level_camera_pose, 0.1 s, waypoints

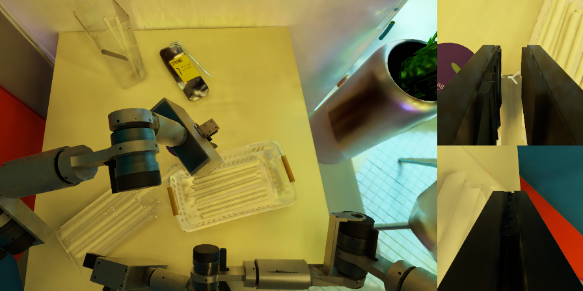R -264 685 -53, -90 41 16, -40 -91 7, 0. L 2 573 198, 32 92 22, 59 -2 -81, 11. Camera 750, 4 94 32, 100 -5 0
R434671237410541516460409507000 L501643300532592522559498419011

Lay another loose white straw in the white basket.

R434672237411543516458410508000 L508643297534592521554499416010
